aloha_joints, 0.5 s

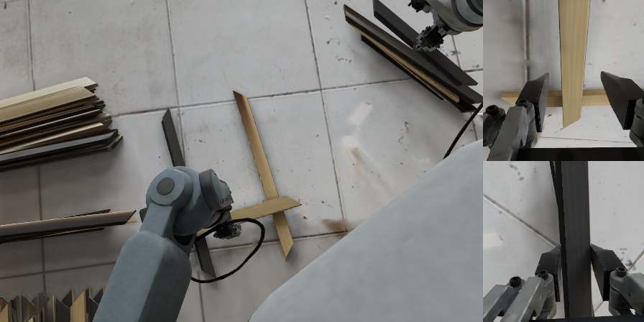R joints -42 10 -39 84 78 -30 -3, 304 -524 114, 17 2 -99, 16 -99 0, 26. L joints 49 -71 28 -89 -134 -30 -69, 257 -40 67, -8 -24 -97, 94 -34 0, 47. Camera 113 50 1188, 19 -14 -97, -60 -80 0
[0.853, -1.238, 0.494, -1.560, -2.342, -0.521, -1.211, 0.47, -0.738, 0.177, -0.681, 1.470, 1.368, -0.525, -0.057, 0.26]

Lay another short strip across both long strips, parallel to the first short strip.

[0.755, -1.110, 0.459, -1.664, -2.349, -0.493, -1.356, 0.48, -0.670, 0.273, -0.689, 1.608, 1.186, -0.639, -0.021, 0.00]
